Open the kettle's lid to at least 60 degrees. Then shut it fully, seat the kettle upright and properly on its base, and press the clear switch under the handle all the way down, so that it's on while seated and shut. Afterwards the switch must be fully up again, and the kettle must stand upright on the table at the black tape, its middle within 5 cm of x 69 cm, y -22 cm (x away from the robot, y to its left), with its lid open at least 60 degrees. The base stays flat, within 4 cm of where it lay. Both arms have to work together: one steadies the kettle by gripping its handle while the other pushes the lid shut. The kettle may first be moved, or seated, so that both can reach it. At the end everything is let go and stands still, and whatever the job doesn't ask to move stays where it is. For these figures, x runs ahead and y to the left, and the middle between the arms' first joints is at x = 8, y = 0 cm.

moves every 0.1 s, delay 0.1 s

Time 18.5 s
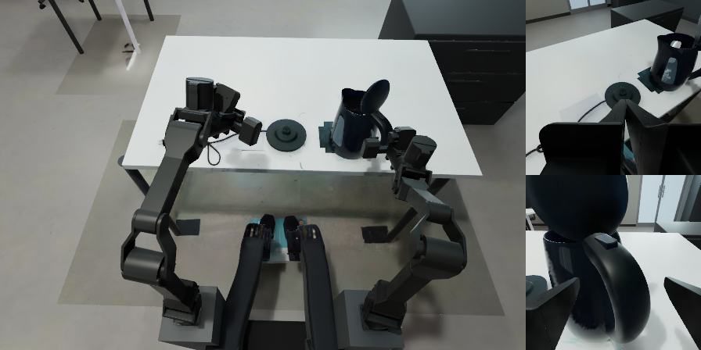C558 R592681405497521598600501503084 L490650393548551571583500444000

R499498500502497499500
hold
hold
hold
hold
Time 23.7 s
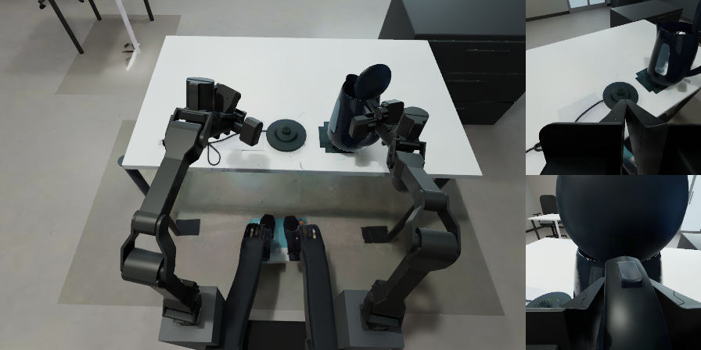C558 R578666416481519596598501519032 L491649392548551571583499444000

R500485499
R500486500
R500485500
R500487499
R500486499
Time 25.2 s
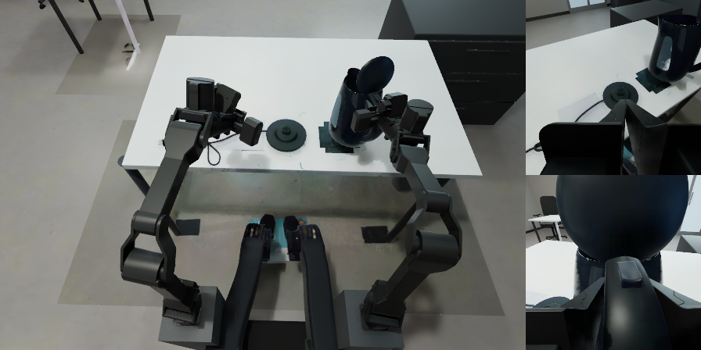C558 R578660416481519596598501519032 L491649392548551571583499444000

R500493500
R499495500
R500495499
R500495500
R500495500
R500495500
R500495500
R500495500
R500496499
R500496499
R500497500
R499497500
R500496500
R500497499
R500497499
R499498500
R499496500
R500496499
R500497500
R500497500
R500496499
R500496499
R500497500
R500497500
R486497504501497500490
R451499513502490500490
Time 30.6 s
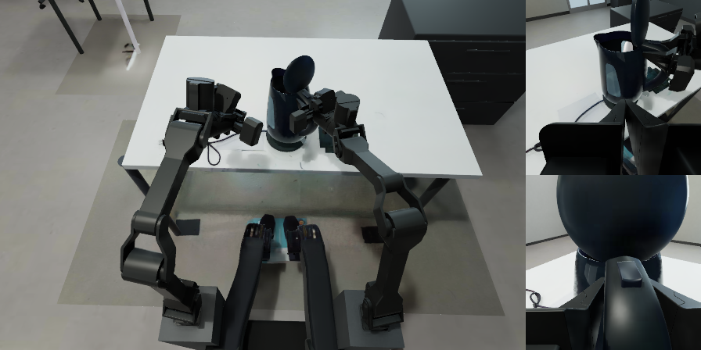C558 R527665422451513586587500549032 L491649392548551571583499444000

R500508500
R500507500
R500506500
R500503500
R499502499
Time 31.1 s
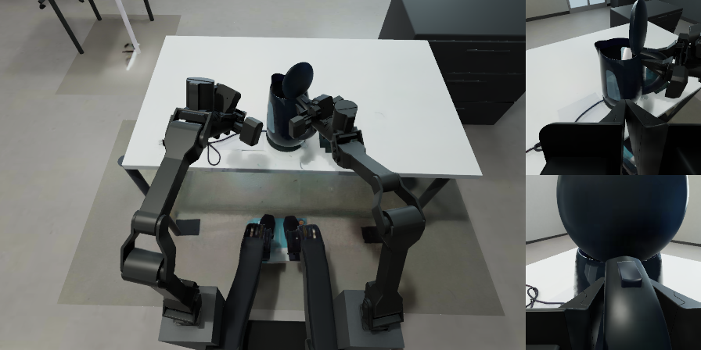C558 R527670422451513586587500549032 L491649392548551571583499444000

R500503499
R500502500
R499502500
R499503500
R500502499
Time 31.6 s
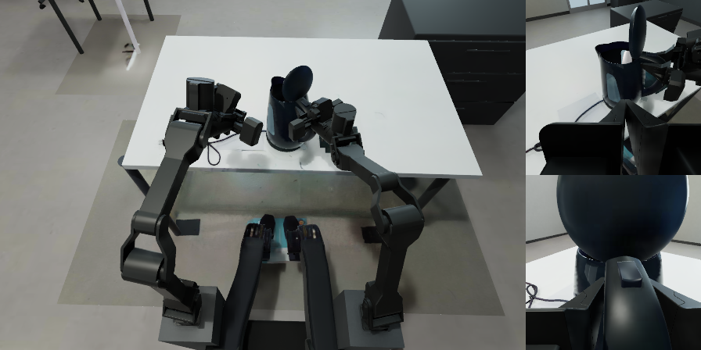C558 R527673422451513586587500549032 L491649392548551571583499444000

R500501499
R499501500
R499502500499500500490
R500503500
R500504500
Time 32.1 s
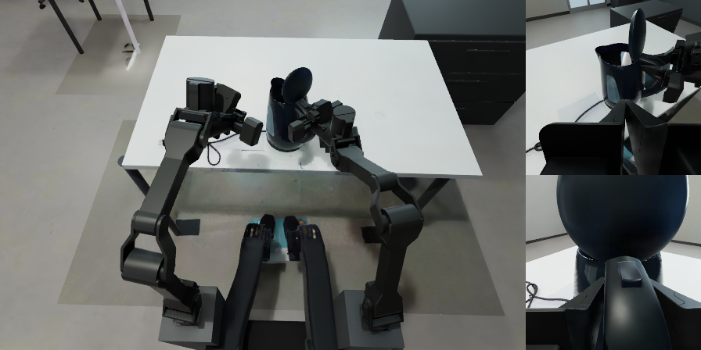C558 R527674421451513586587500549032 L491649392548551571583499444000

R500503500
R500504500
R500505500499500500490
R500506500
R500507500498500499490
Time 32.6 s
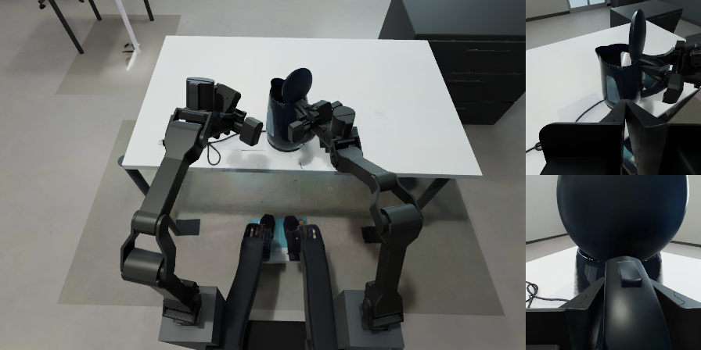C558 R527674421451512586587499549032 L491649392548551571583499444000

R500507500
R500506500
R500506500
R500506500
R500505500
R500506500
R500505500
R500505500
R500505500
R500505500
R500505500
R500505500
R500505500
R500505500
R500504500
R500504500
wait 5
L505498505500500498500
L517495520501499494500
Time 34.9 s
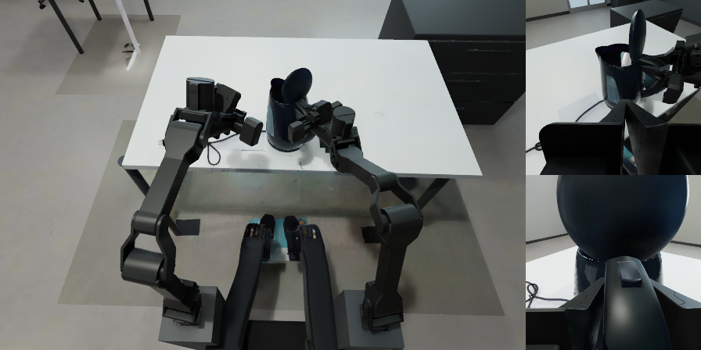C558 R527674421451512586587499550032 L491649392548551571583499444000

L536492537502498487500
L554491548503498481500
L566493550502498477500
L571496545501499475500
L569499535500501476500
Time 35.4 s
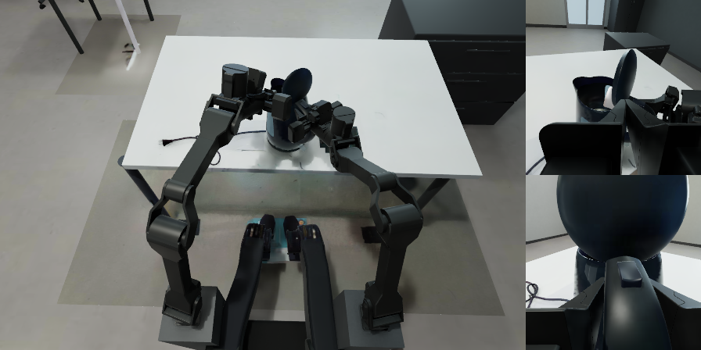C558 R527674421451512586587499550032 L515647412558535574582478447000

L558501523500502480500
L537501513500501487500
L514500505500500494500
L502499502
hold
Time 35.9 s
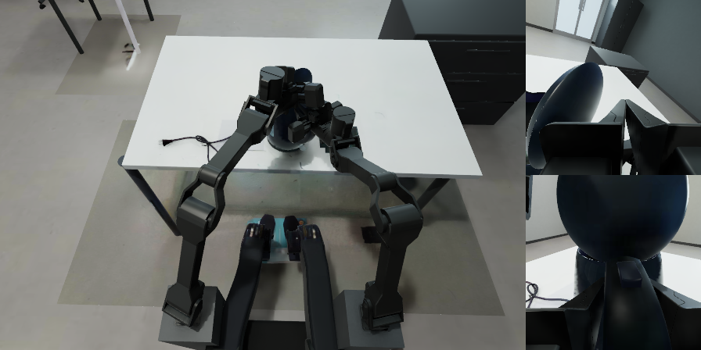C558 R527674421451512586587499550032 L535648420565520574574458447000

hold
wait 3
L496501504
L494502509501500500500
L491503512502500500500
L491502512
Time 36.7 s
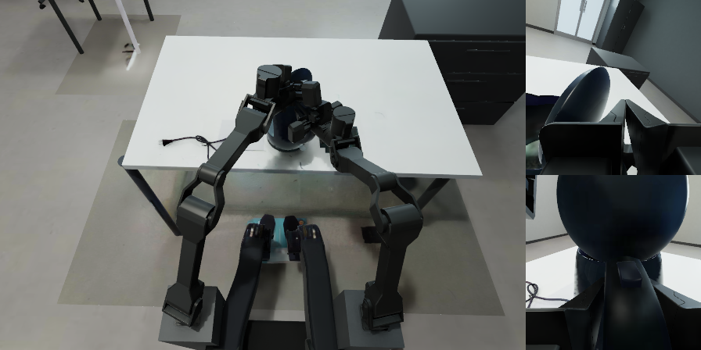C558 R527674421451512586587499550032 L533648422564520574574458447000

L492503511
L492503512
L493505512
L492506512
L493507511
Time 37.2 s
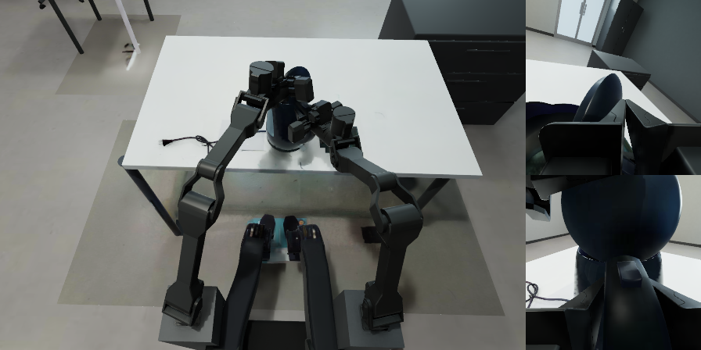C558 R527674421451512586587499550032 L529649428565518574573459446000

L492508512499499501500
L493510511
L493511511
L493512510499499501500
L494511510
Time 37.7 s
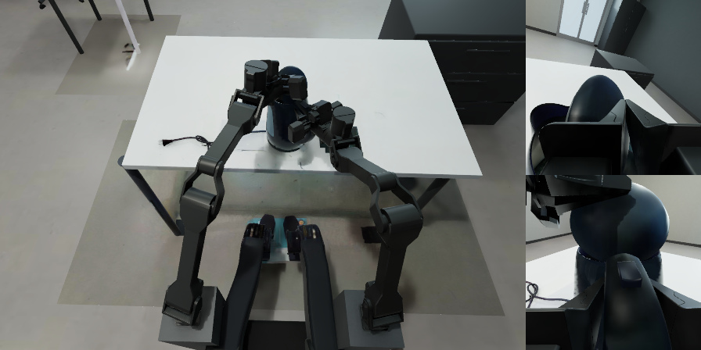C558 R527674421451512586587499550032 L525653434564519575574459447000

L495511509499499501500
L495512508
L495513507498500500500
L495515508
L497514507499499501500
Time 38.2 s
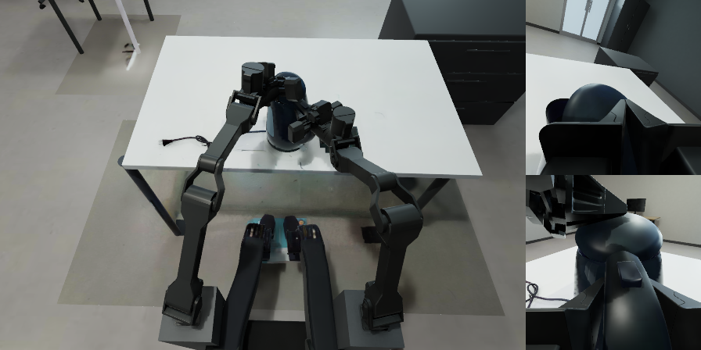C558 R527674421451512586587499550032 L523659438563521575575459449000

L497514506
L498515504498499501500
L498516503
L499511502
L500507501
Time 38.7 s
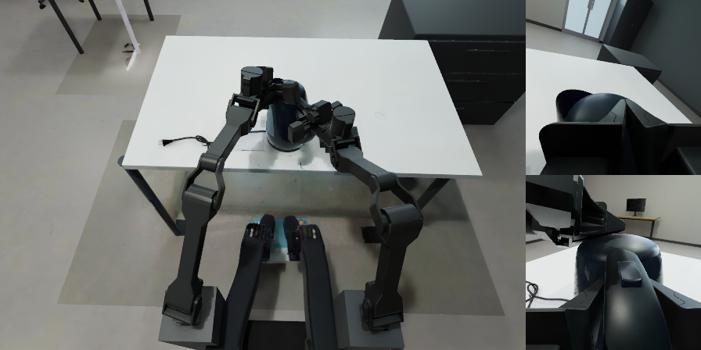C558 R527674421451512586587499550032 L522664439562522575576459450000

L498502499
L497496497
L497495494
L497492492500500501500
L495492490501500502500
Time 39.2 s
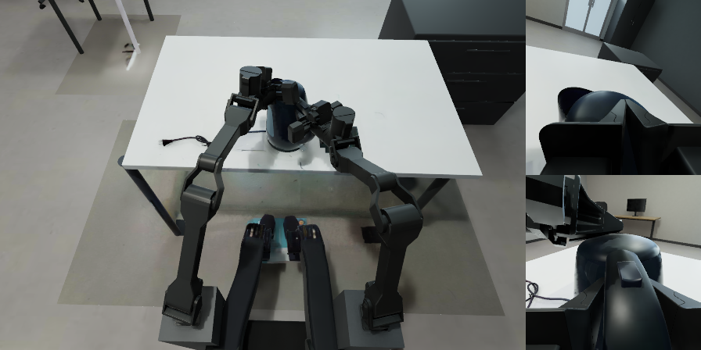C558 R526674421451512586587498550032 L521663438562524575576458451000

L494495489502500502500
L494500488502500502500
L494500487503500502500
L494500487503500503500
L493500487502500503500
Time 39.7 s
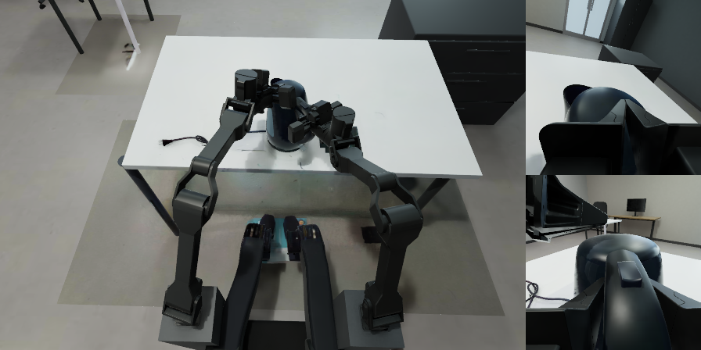C558 R526674421451512586587499550032 L517661432561523576578464449000

L494501487502500502500
L494501487503500502500
L494501487503500503500
L493501487503500503500
L493500487502500502500
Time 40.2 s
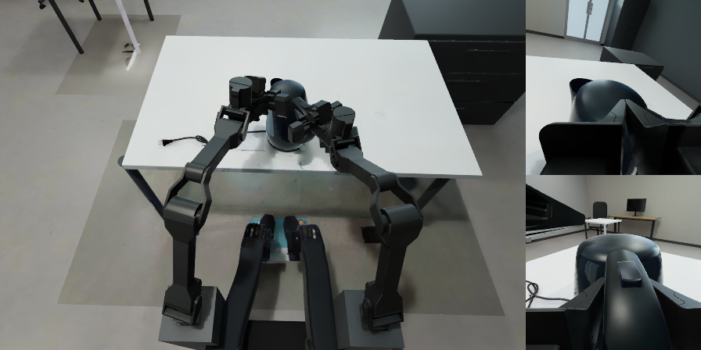C558 R526674421451512586587499550032 L514661426560522577579469447000

L494501488502500502500
L494500488502500503500
L494501488503500503500
L494501487503500502500
L493502488502500502500
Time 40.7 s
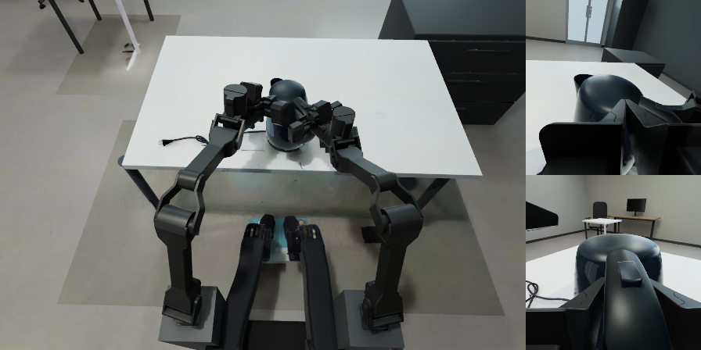C558 R526674421451512586587499550032 L511661419559521578580474446000

L495500493
L497500493501500502500
L496501492
L496501492502500501500
L496501493502500501500
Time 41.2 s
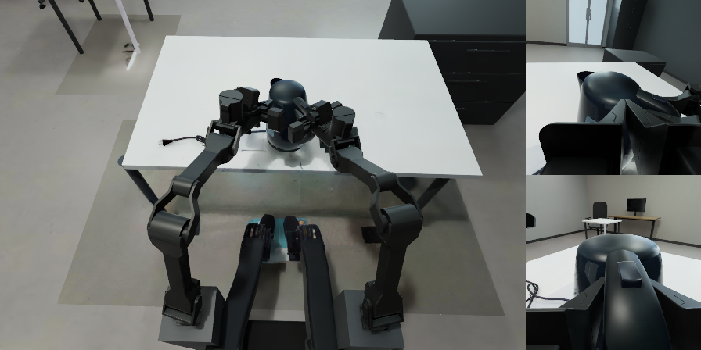C558 R526674421451512586587499550032 L509661415559521578581478445000

L496501493502500502500
L496501493
L497501494
L497500494501500501500
L498500495
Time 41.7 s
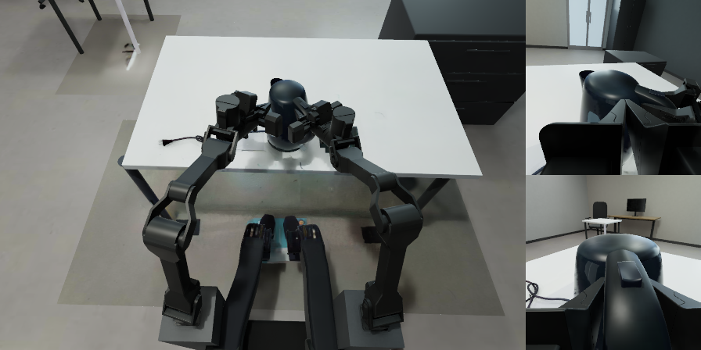C558 R526674421451512586587499550032 L507661412559520579581481445000

L498500495
L498500496501500501500
L498501496
L498501496
L498500496501500501500
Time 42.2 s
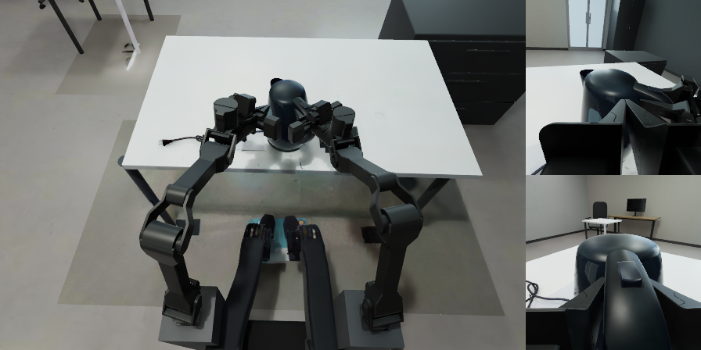C558 R526674421451512586587499550032 L506661410558520579581483444000

L498501496
L498500496
L497500496501500501500
L498500496
L498501495
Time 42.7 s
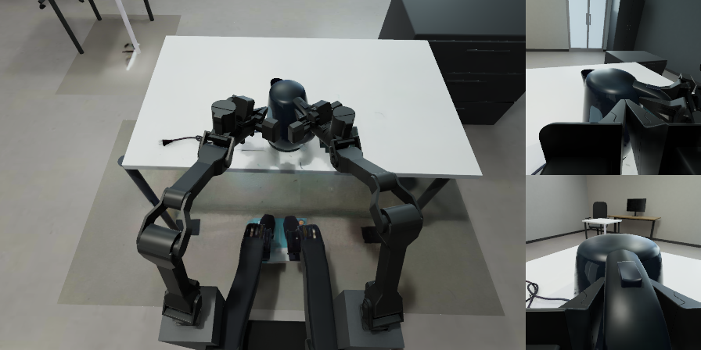C558 R526674421451512586587499550032 L505661408558519579581485444000

L498501497
hold
hold
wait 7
L503505501501500501500
L509515503502501502500
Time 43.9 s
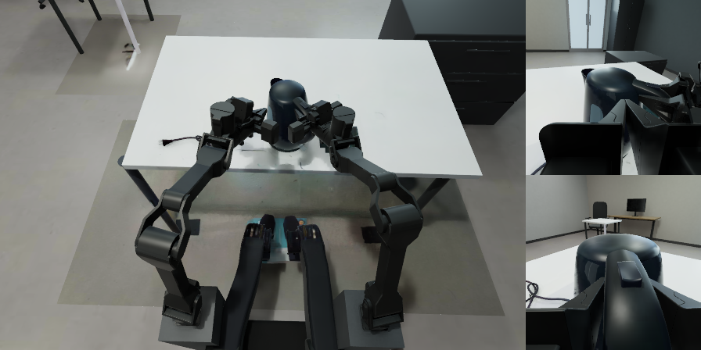C558 R526674421451512586587499550032 L504661407558519579581485444000

L518532505502502502500
L525547505501503503500
L529557502502504504500
L532563498503505505500
L532566491503505505500
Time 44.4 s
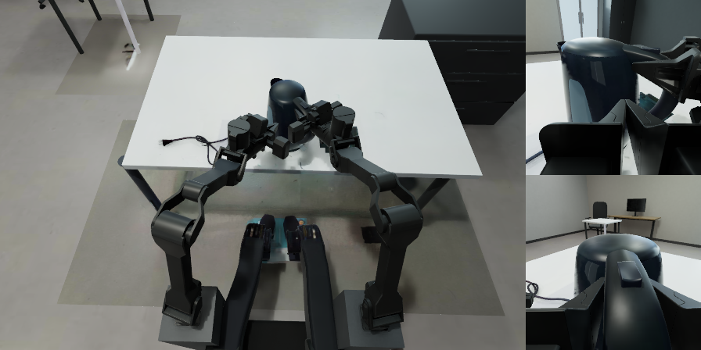C558 R526674421451512586587499550032 L515681407561519577579492439000

L529564485503505505500
L524559482503504504500
L519549481503504503500
L514536484502503503500
L508522489
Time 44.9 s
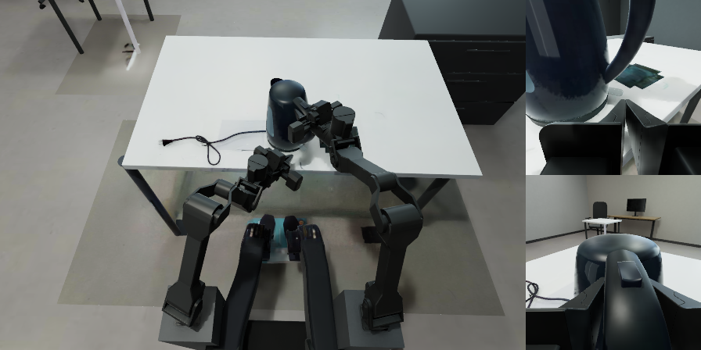C558 R526674421451512586587499550032 L527710398566520572574500432000

L504509495
L500502499
hold
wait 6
L502500505
L504499510500499499500
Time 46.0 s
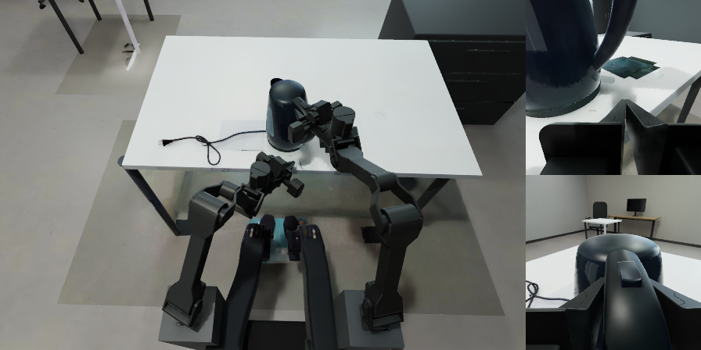C558 R526674421451512586587499550032 L529713397567521572573502432000

L505497512500498499500
L506498512500497499500
L506498512
L505498512500498499500
L505497513500498499500
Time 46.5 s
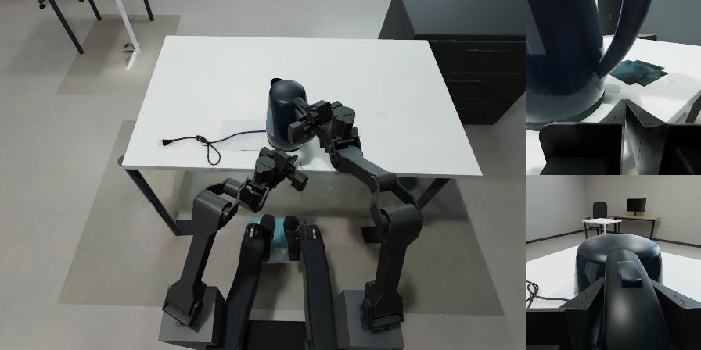C558 R526674421451512586587499550032 L531713402564520574575501434000

L506498512500498499500
L506498512
L506499511500499499500
L507498511
L507499511
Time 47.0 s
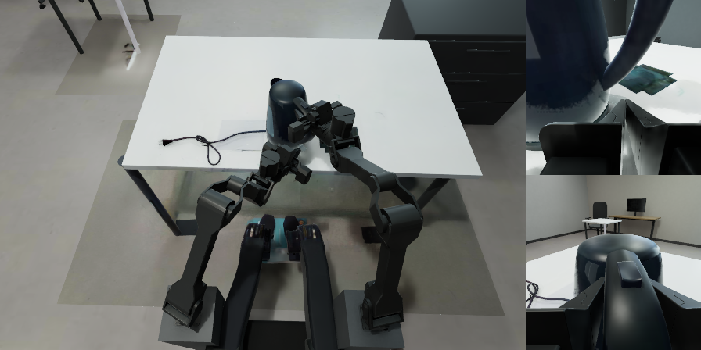C558 R526674421451512586587499550032 L534712408563519576577500436000

L507499511
L508500510
L505503507
L503506503
L501509500
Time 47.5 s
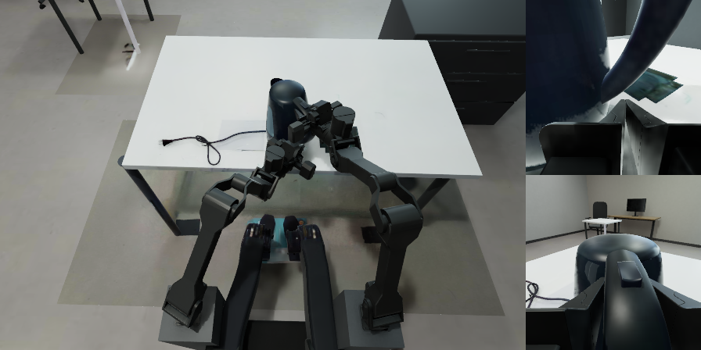C558 R526674421451512586587499550032 L538713412563519576577500436000

L500509500
L500509500
L500511501
L500510500
L500506500
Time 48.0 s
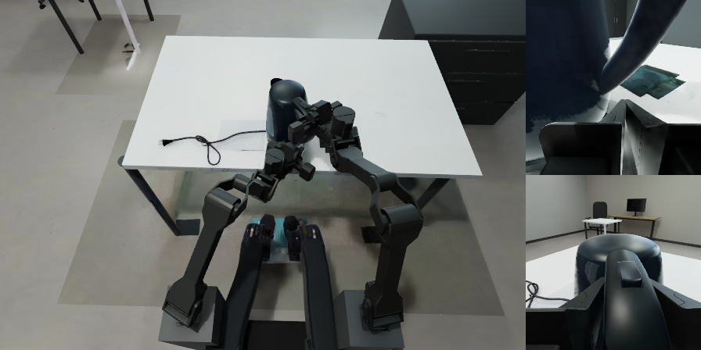C558 R526674421451512586587499550032 L538715413563517576577500436000

L497502496498499501500
L493499492497499502500
L493501491497500502500
L494503492
L495500494499500501500
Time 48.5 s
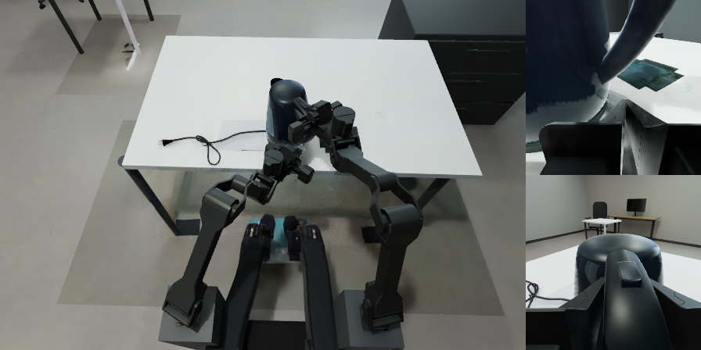C558 R526674421451512586587499550032 L536716410562521576578500437000

L496501495
L497502496499500501500
L497504497498500501500
L498504497498500501500
L498504498498500502500
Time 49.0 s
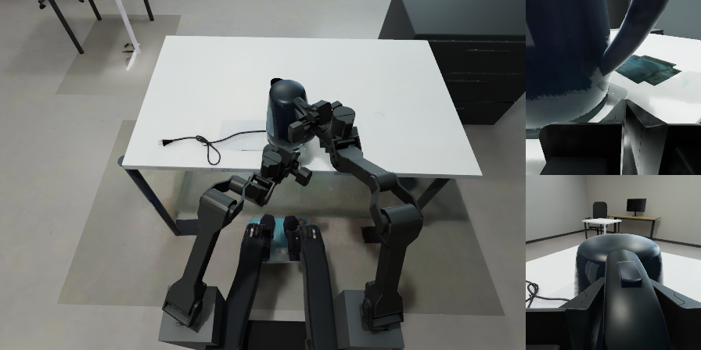C558 R526674421451512586587499550032 L534717408561524575578499437000

L498504498
L498502498499500501500
L499503499498500501500
L500503500
L500504501498500502500
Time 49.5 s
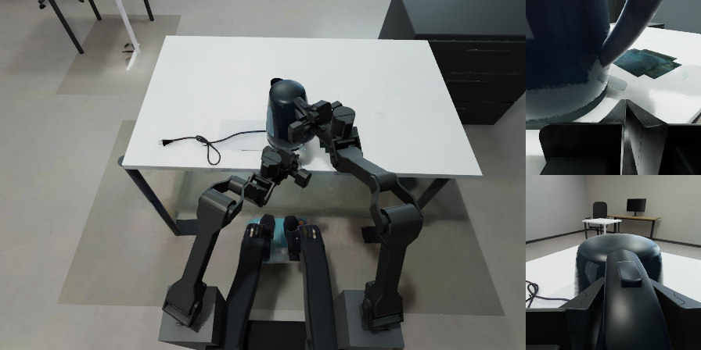C558 R526674421451512586587499550032 L533719407561528575578499437000

L500504500
L500505500498500502500
L500505501
L500504500498500501500
hold
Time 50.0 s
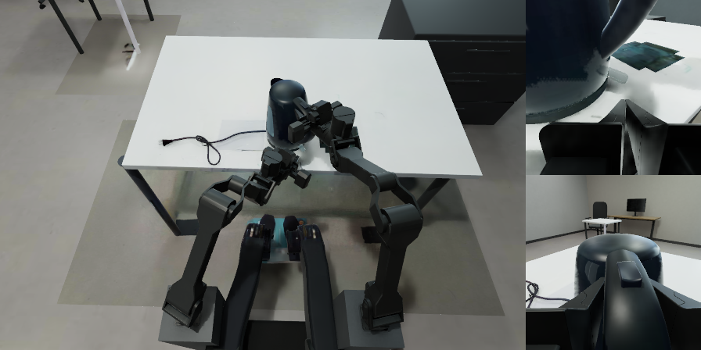C558 R526674421451512586587499550032 L533721407560532573578500437000

hold
hold
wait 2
L503500504
L506499508
L507500510
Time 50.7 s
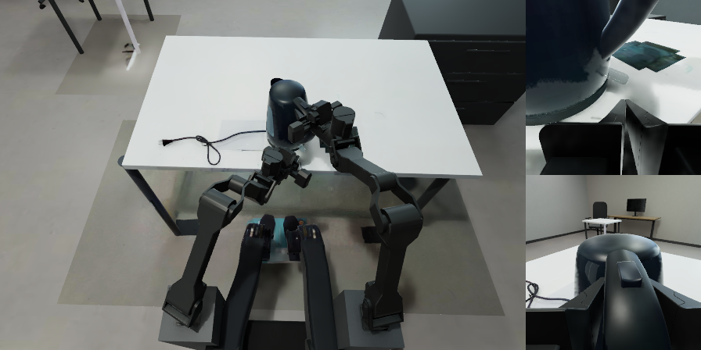C558 R526674421451512586587499550032 L534721408560532573577499437000

L508501509
L507501509
L508499510
L505497506
L502495501
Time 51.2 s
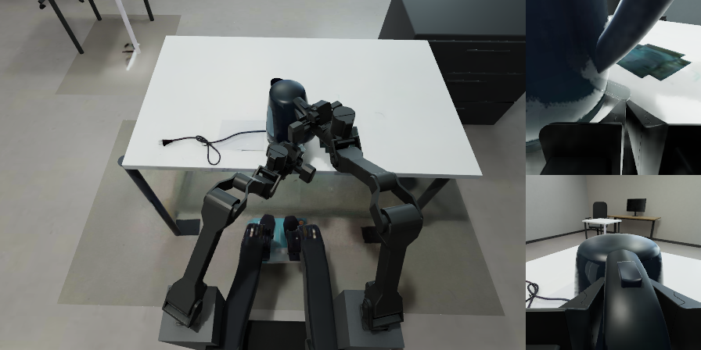C558 R526674421451512586587499550032 L538721413560533573577500437000

L499493499
L499491500
L500491500
L500491500
L500492500
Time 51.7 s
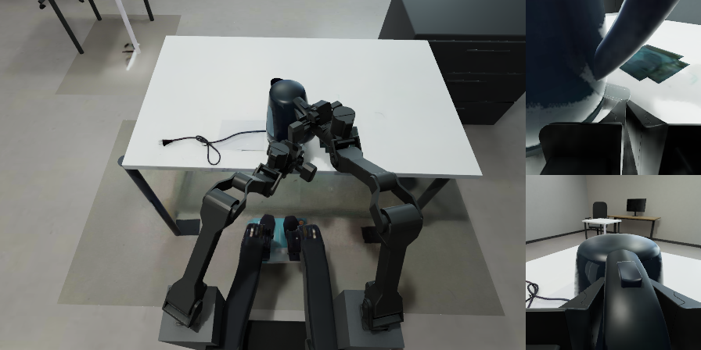C558 R526674421451512586587499550032 L538719412560534573577499436000

L500494500
L498496498
L496498496
L496498496
L496499496
